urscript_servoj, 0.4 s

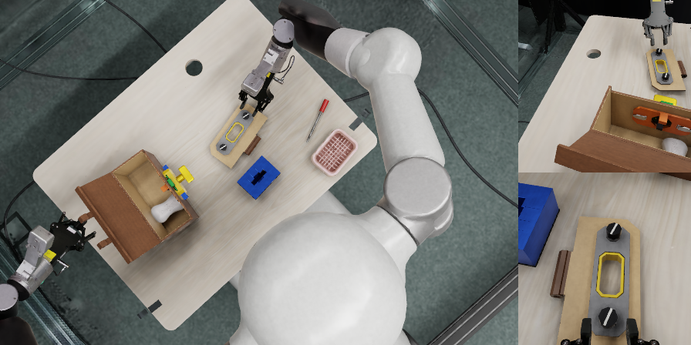R joints 63 32 -119 -37 58 -41 64, 394 -180 59, -22 73 -65, 96 28 0, 32. L joints -87 67 122 -69 -61 -18 -57, 435 316 215, 21 -74 -64, -97 -26 -2, 0. Camera 182 -22 1421, 5 -4 -100, -67 -74 0
servoj([1.1037, 0.5668, -2.0838, -0.6427, 1.0138, -0.7074, 1.1208]) # right
rq_move(139) # right
servoj([-1.5158, 1.1671, 2.1361, -1.2068, -1.0581, -0.3191, -0.9911]) # left
rq_move(255) # left

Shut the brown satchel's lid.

servoj([-1.6572, 1.2349, 2.1148, -1.4835, -0.9750, -0.1131, -0.8918]) # left
